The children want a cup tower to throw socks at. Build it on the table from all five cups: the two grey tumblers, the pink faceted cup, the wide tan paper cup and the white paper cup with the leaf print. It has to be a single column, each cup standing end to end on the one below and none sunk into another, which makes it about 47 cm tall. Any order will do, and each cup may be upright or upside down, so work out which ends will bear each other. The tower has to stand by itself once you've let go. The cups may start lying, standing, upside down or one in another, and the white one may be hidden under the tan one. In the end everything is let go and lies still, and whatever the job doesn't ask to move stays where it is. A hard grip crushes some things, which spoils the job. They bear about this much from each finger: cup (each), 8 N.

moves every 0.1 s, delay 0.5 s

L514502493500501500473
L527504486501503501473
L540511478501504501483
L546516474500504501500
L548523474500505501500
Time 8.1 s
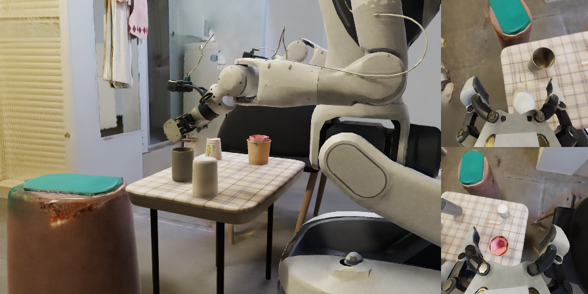C511 R523522621423560520526502597126e638515581 L473545512433561543555502583126e588503448

L546527475500505501500
L538527478499504500500
L531525482499503499500
L517514490
L507507495
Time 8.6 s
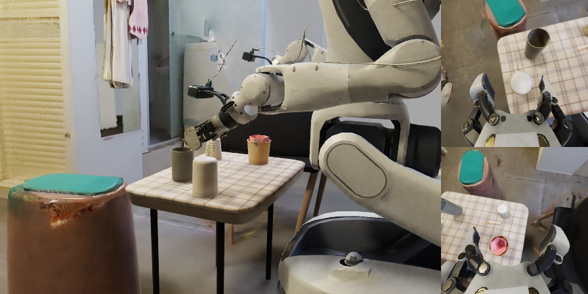C511 R523522621423560520526502597126e638515581 L491550503434557549561503579100e600497440

hold
hold
hold
L491509508502500499495
L482516515503500498495
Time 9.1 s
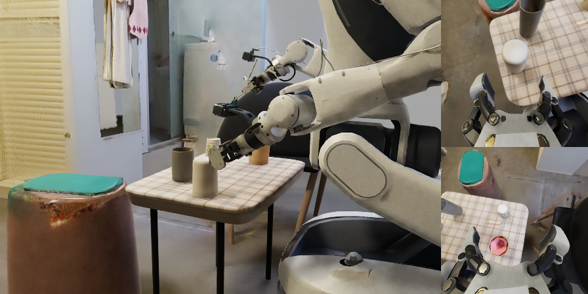C511 R523522621423560520526502597126e638515581 L503558496436557551564503577100e608491434

L483512514502500499494
L486510512501500500494
L488511512501500500494
L489510512501500500494
L491508509500500500494
L493506506500500500494
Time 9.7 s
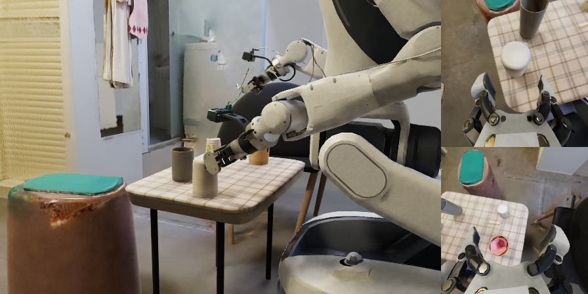C511 R523522621423560520526502597126e639515581 L498563499437557553564500577094e603494436

L494504506
L495504506
L495504506
L495504505
L496503504
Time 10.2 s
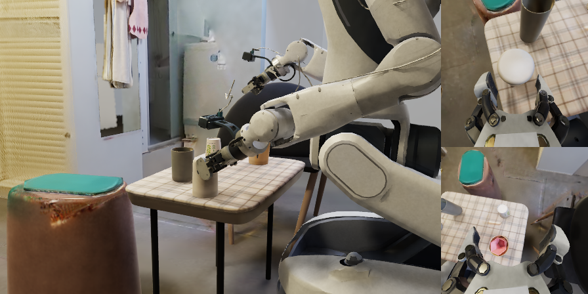C511 R523522621423560520526502597126e639515581 L494567504437557553565500576083e598498440

L497502504500500500495
L497502504500500500495
L498501503500500500494
L499501501500500500495
hold
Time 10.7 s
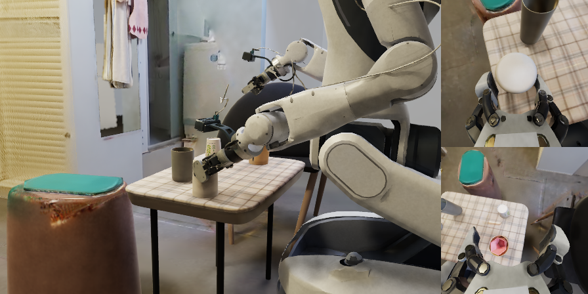C511 R523522621423560520526502597126e639515581 L491569506437557553565500576082e595500442

hold
hold
L500489501
L500478501
L499471502501503500500
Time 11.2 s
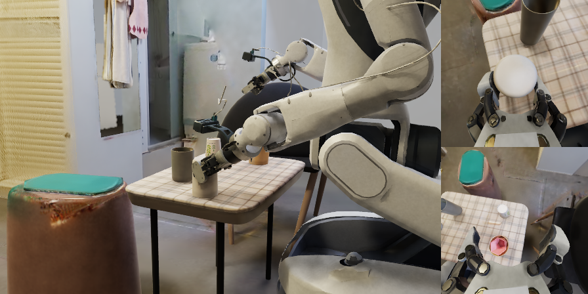C511 R523522621423560520526502597126e639515581 L491570506437557553565500576074e594500442

L500472502500505500500
L501479508500505501500
L504484516500505500500
L509492528500507499500
L510495539501509501500
L515500550500511500500
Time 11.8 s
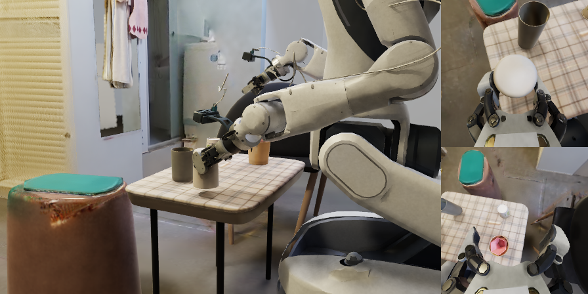C511 R523522621423560520526502597126e639515581 L491561507440558555567499574074e595499441

L518502556500512499500
L518501559501513500500
L518503558501513500500
L519504558501513500500
L519505559501514500500
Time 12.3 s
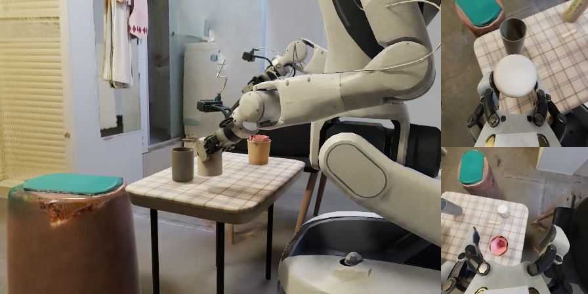C511 R523522621423560520526502597126e639515581 L496558522448559562577500564074e592500443

L516504552502512500500
L513503545502510501500
L510503534501506501500
L508502527500504500500
L504500515
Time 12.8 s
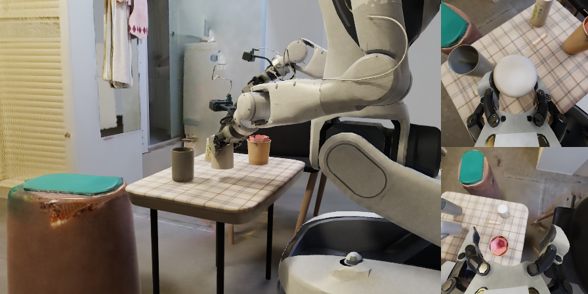C511 R523522621423560520526502597126e639515581 L505561551464558573590499544074e584504452

L501499505
hold
hold
L500505500
L501509500501500501500
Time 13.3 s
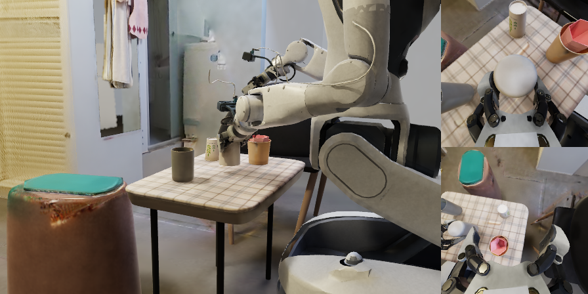C511 R523522621423560520526502597126e639515581 L510562566472557577594500535074e578506461

L501511500
L501511499
L499509500
L499505500
L499504500
L500505501
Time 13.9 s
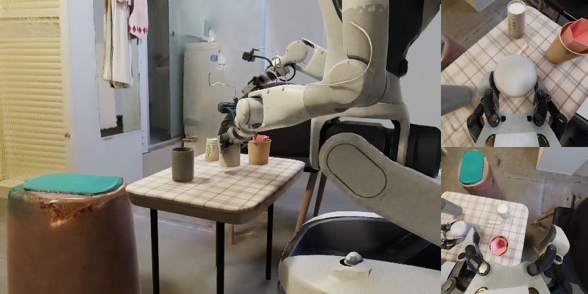C511 R523522621423560520526502597126e639515581 L510565566471556578594500535074e578506461

L500506501
L500504501
L499503501
hold
hold
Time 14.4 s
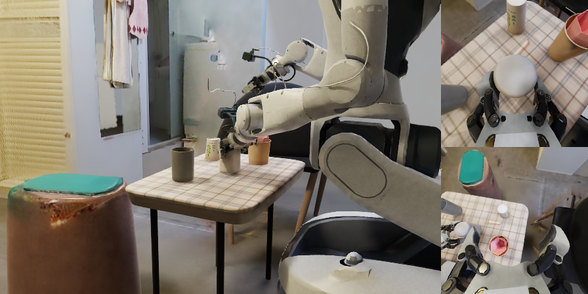C511 R523522621423560520526502597126e639515581 L510569566471556578594500535074e577506462

hold
hold
L501500500500500500531
L501500500500500500531
L500500500500500500520
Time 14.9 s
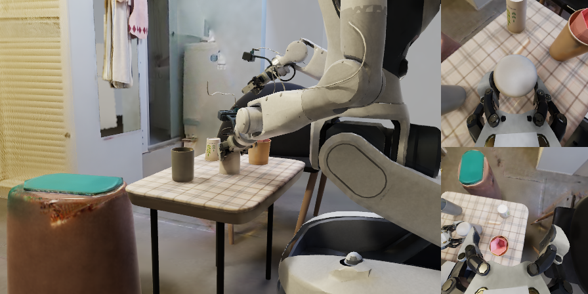C511 R523522621423560520526502597126e639515581 L510570566471556578594500535074e576506462

hold
hold
hold
hold
L505490487
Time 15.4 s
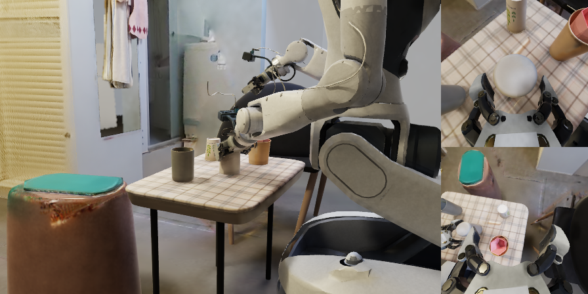C511 R523522621423560520526502597126e639515581 L510570566471556578594500535104e577506461

L510480474
L512472459500498500500
L513466452500497500500
L504470454500494500500
L494475459500491500500
L480484464499488500500
L471489468499486500500
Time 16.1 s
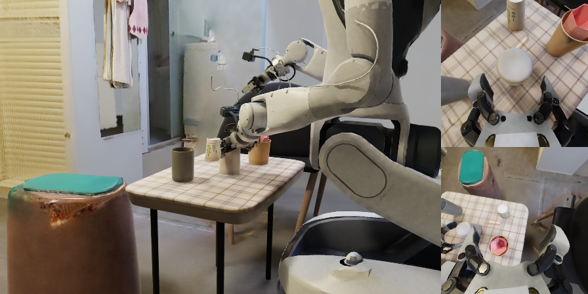C511 R523522621423560520526502597126e639515581 L513563557471556577593500536105e582505455

L464495476499485500495
L461499483500486500495
L462505489500487500500
L465510490500487500500
L466515491501486500500
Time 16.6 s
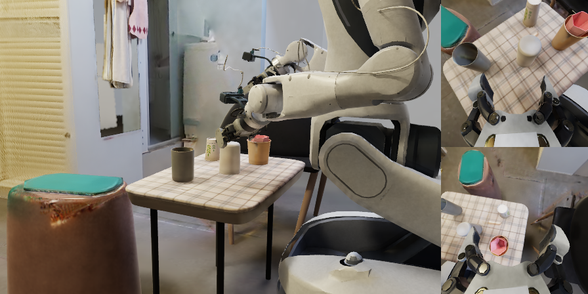C511 R523522621423560520526502597126e639515581 L508553537458557570586500551105e591501444

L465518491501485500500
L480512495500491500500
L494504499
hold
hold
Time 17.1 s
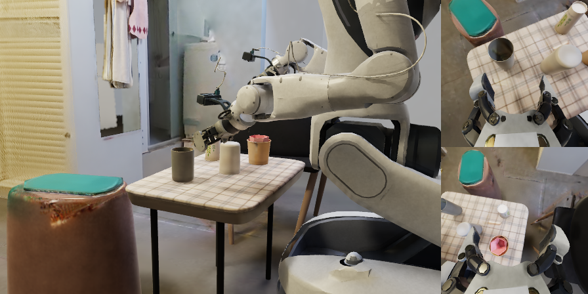C511 R523522621423560520526502597126e639515581 L489556530441557558570500571100e589503450

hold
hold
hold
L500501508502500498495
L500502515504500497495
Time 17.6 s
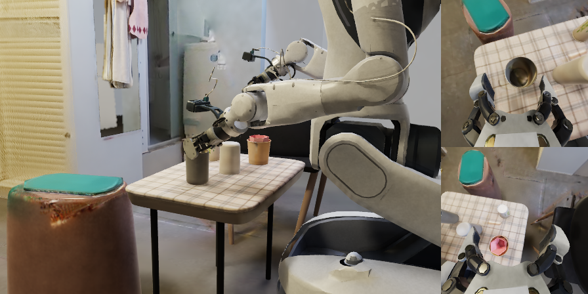C511 R523522621423560520526502597126e639515581 L484559529437557553565500576100e587504455

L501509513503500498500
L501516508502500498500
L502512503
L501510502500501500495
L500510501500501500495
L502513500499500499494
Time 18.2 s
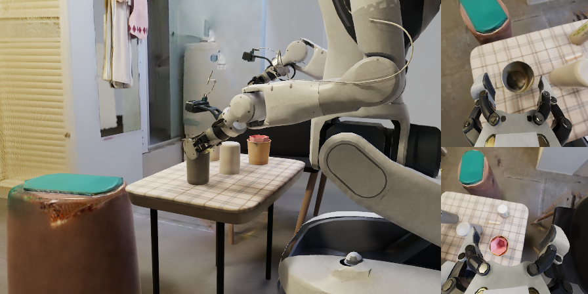C511 R523522621423560520526502597126e639515581 L484560533438556555564496577096e586505457

L500509500500500500494
L501507500500500500494
L502507500
L502507500
L502506500
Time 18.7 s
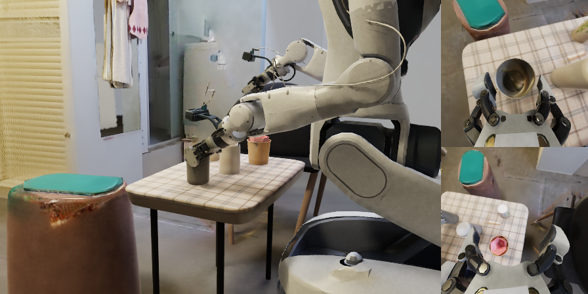C511 R523522621423560520526502597126e639515581 L484566534439557555564495577090e585505458

L500504501500501500495
L499502502500501500495
L499501501500500500494
L500501501500500500494
hold
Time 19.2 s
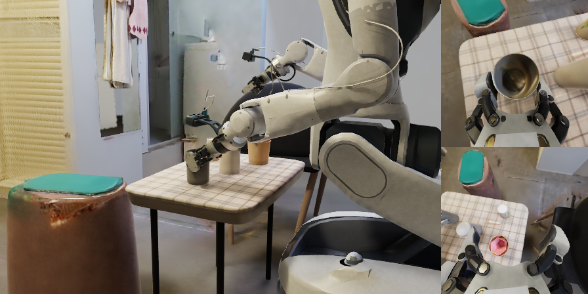C511 R523522621423560520526502597126e639515581 L484570533439557555564495577085e584505459

hold
hold
L501491500
L501483500
L499471501500504500500
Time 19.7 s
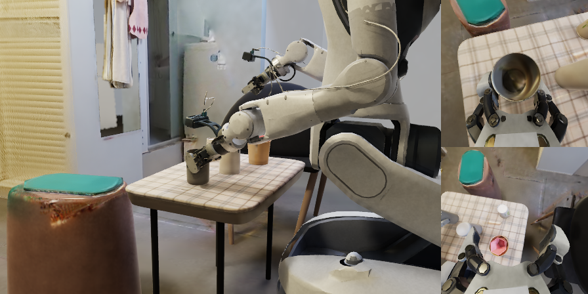C511 R523522621423560520526502597126e639515581 L484570534439557555564495577077e584505459

L499465500500507500500
L498460501500507501500
L502461503500508501500
L501476502500505501500
L498491499
hold
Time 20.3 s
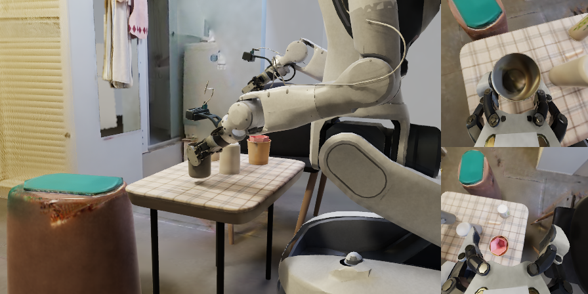C511 R523522621423560520526502597126e639515581 L485561534443558558568494573077e584505457

hold
hold
L505486507500504500500
L511474515500507500500
L516466523501509501500
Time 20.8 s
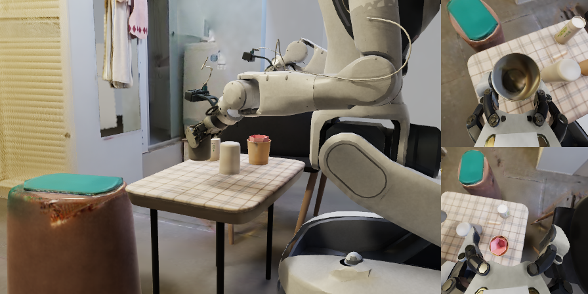C511 R523522621423560520526502597126e639515581 L485552535447558562573495568077e584505454

L519466526501510501500
L518473525501510501500
L516480523501508501500
L522489529500509500500
L529493537501511500500
L530498538501511501500
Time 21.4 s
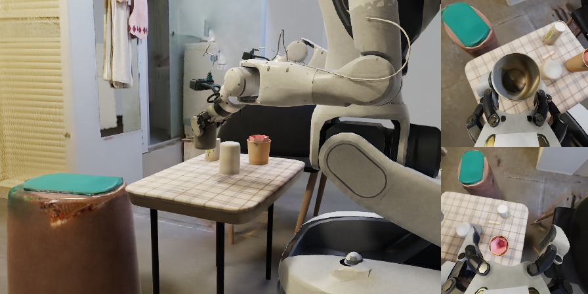C511 R523522621423560520526502597126e639515581 L491541542455559567581495559077e583505454

L528503536501510501500
L522504529501507500500
L517504522501504500500
L509502511
L504501504
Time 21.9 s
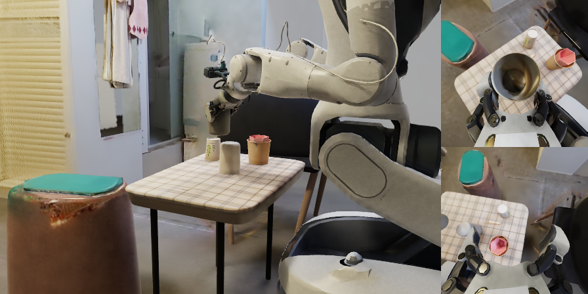C511 R523522621423560520526502597126e639515581 L503535557466558574589495544077e581505457

hold
hold
L500505501
L500510501
L500512500
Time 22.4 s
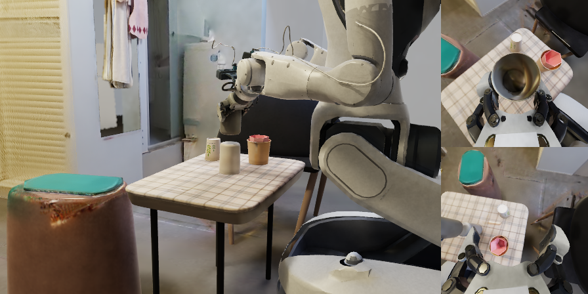C511 R523522621423560520526502597126e639515581 L510537566471557577592495538077e581506460

L500511500
L500509500
L500505499
L499505499
L499506500
L500507499
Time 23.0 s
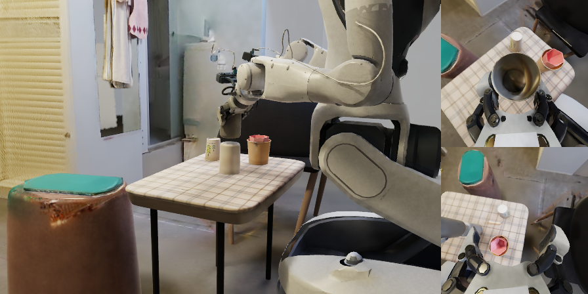C511 R523522621423560520526502597126e639515581 L510540567471556577592495538077e581506460

L500506500
L500505500
L500503499
hold
hold
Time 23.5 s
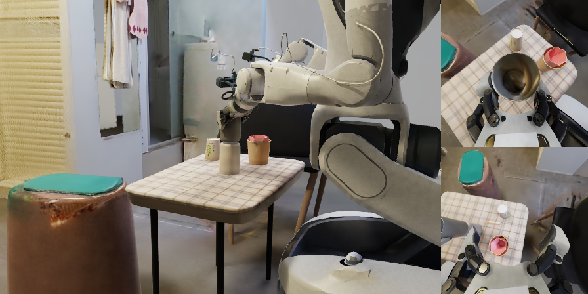C511 R523522621423560520526502597126e639515581 L510543567471556577592495538077e581506460

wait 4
L500501500500500499532
L500501500500500499532
L500500500500500500520
hold
hold
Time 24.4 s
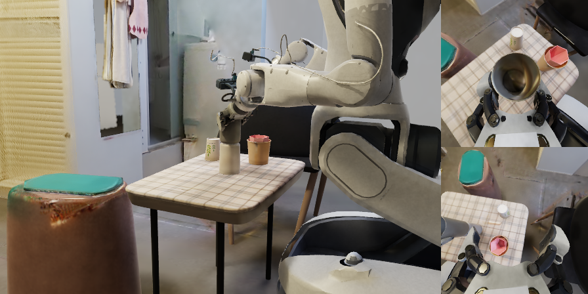C511 R523522621423560520526502597126e639515581 L510544567471556577592495538077e581506460

hold
hold
L504491490
L508483479
R491514497502493496462 L510477466
